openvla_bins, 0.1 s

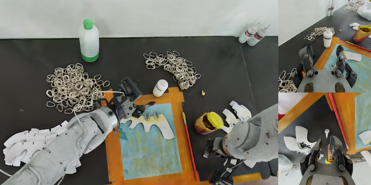R 254 204 871, -16 35 92, -92 -40 -1, 27. L 18 3 861, 72 -47 51, 63 76 -18, 76. Camera 885, 15 -34 -93

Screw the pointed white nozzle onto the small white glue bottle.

128 128 128 128 128 128 54 130 128 128 128 128 129 161
